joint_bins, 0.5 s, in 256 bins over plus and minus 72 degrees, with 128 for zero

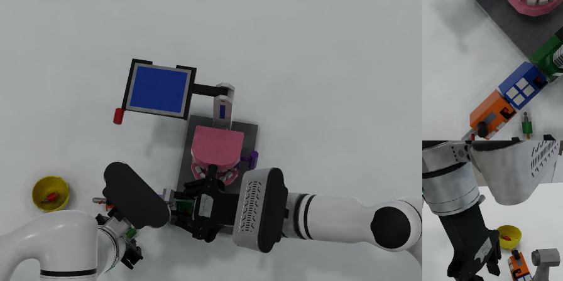R joints 23 109 -120 -81 81 45 -70, 309 69 119, 18 82 -54, 98 -18 6, 16. L joints -41 -90 153 111 -33 -76 -45, 272 155 51, 27 -1 -96, -65 -74 -17, 22. Camera 91 13 1029, 33 1 -94, 3 -100 0

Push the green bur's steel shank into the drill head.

128 128 128 128 128 128 128 0 129 127 129 126 130 130 128 93
